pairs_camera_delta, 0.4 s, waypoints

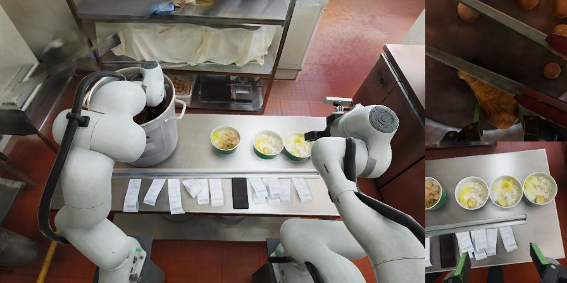R 396 -10 908, 0 13 99, 100 -1 0, 87. L -260 -111 1252, -3 56 83, -14 -82 55, 52. Camera 1129, 2 -57 -82

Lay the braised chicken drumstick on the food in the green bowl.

L: position x=+31 y=-21 z=-80 rotation rx=-1.7 ry=+12.1 rz=-8.2 grip=-40
